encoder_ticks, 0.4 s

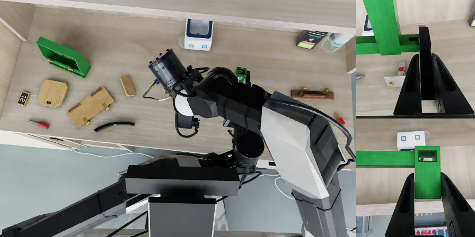R joints 51 126 -108 33 -40 -138, 403 -23 222, 58 -2 -81, 10 99 4, 26. L joints -69 159 -112 -54 61 10, 360 -180 188, 97 -14 -21, -15 -99 -4, 12. Camera 152 -2 830, 23 0 -97, 2 -100 0
2631,3479,817,2427,1598,479,26,1265,3857,775,1436,2743,2162,12

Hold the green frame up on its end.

2632,3489,790,2457,1592,485,0,1267,3869,751,1449,2751,2161,0
